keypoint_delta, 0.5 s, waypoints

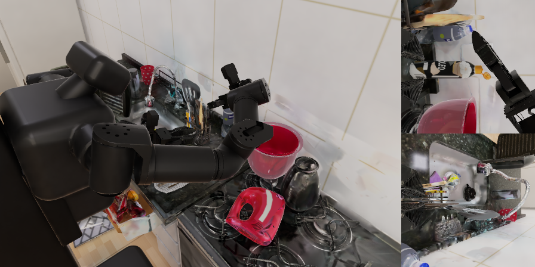R 44 640 1026, -51 57 64, 79 1 61, 13. L -26 706 907, 88 16 45, 46 0 -89, 28. Camera 890, 0 61 79, 100 1 0

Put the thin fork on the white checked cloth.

R495535506498501497505501502 L500500500502500496498500504
